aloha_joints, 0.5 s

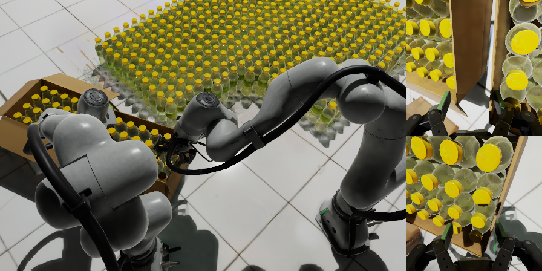R joints 20 24 46 -118 -12 156 94, 262 247 190, -1 42 -91, -37 -84 -39, 80. L joints 17 -20 3 -159 41 154 18, 409 554 194, 23 38 -90, -47 -77 -44, 80. Camera -321 247 1191, 55 -12 -82, -19 -98 2
[0.292, -0.356, 0.048, -2.776, 0.720, 2.681, 0.316, 0.88, 0.352, 0.412, 0.809, -2.054, -0.201, 2.728, 1.648, 0.88]

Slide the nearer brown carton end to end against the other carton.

[0.292, -0.275, 0.087, -2.675, 0.689, 2.685, 0.406, 0.88, 0.398, 0.507, 0.776, -1.936, -0.221, 2.766, 1.632, 0.88]
